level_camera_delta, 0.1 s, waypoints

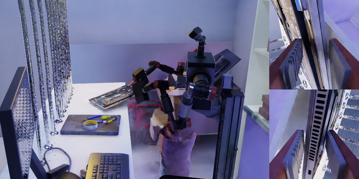R -37 736 2083, -74 47 -48, -34 -88 -34, 21. L -24 738 1873, -56 54 63, 27 84 -48, 26. Base. Head -14 49. Camera 803, 0 34 94, 100 0 0

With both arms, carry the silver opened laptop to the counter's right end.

R500500500500500500479 L500500500500500498474 B510489500 E500500
